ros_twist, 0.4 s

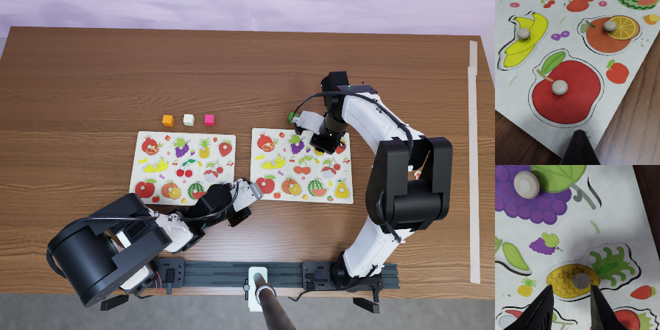R 351 -217 31, -4 1 -100, 88 -47 -4, 24. L 204 -21 18, 42 -70 -58, -86 -51 0, 0. Camera 60 0 795, 29 -1 -96, 1 -100 1

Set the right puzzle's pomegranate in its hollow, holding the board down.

right_twist: {linear: {x: -0.074, y: -0.230, z: 0.025}, angular: {x: -0.03, y: -0.01, z: -0.70}}
right_gripper: {position: 0.031}
left_twist: {linear: {x: 0.000, y: 0.001, z: 0.000}, angular: {x: 0.01, y: -0.01, z: 0.00}}
left_gripper: {position: 0.000}
